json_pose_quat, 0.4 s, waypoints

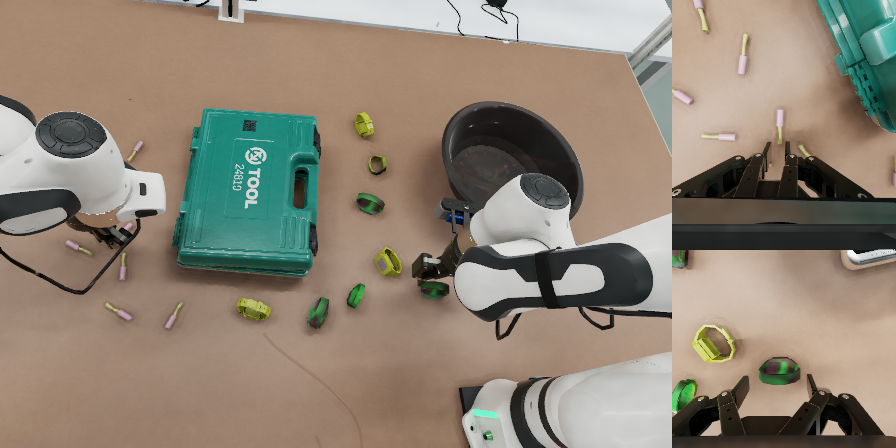R 249 -388 48, -6 -2 -100, -12 -99 3, 79. L 338 243 30, 0 0 -100, -56 -83 0, 22. Camera -1 -2 851, 42 -20 -89, -6 -98 20
{"right": {"position": [0.249, -0.388, 0.048], "rotation": [0.014, 0.997, -0.063, -0.029], "gripper": 0.079}, "left": {"position": [0.338, 0.243, 0.030], "rotation": [0.000, 0.957, -0.291, -0.002], "gripper": 0.022}}

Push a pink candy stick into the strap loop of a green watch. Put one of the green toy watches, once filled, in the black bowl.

{"right": {"position": [0.249, -0.390, 0.020], "rotation": [0.015, 0.998, -0.061, -0.028], "gripper": 0.075}, "left": {"position": [0.338, 0.241, 0.014], "rotation": [0.001, 0.957, -0.291, 0.000], "gripper": 0.021}}
